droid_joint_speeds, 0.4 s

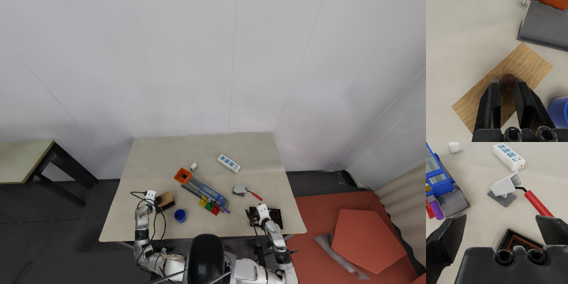R joints 9 -63 -22 -25 61 41 18, 290 -222 132, 79 38 -47, 43 -90 -1, 80. L joints -22 63 16 6 -29 62 -41, 340 315 117, 73 -20 -65, -25 -97 1, 14. Camera -47 -39 1093, 65 4 -76, 3 -100 -3

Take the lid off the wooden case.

[0.00, 0.00, 0.00, 0.00, 0.00, 0.00, 0.00, 0.02, -0.29, -0.03, 0.00, 0.41, 0.09, 0.02, 0.23, 1.00]
